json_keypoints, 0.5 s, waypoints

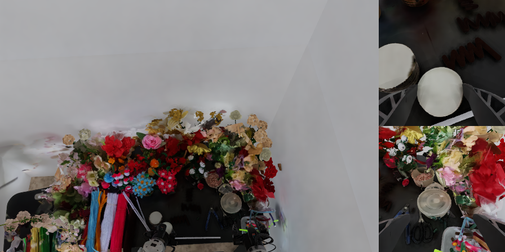R 255 -213 173, 81 9 -58, 14 -99 3, 82. L 270 138 32, 54 -18 -82, -34 -94 -2, 58. Camera 28 1 1495, 47 0 -88, -5 -100 -2
{"right": {"points": [157.4, -224.0, 242.2, 247.6, -161.9, 171.2, 261.6, -263.3, 174.2]}, "left": {"points": [205.8, 159.6, 130.6, 257.1, 101.6, 31.0, 283.4, 174.8, 32.3]}}

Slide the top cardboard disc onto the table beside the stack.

{"left": {"points": [204.0, 158.9, 112.3, 257.2, 105.2, 12.8, 280.6, 170.5, 14.3]}}
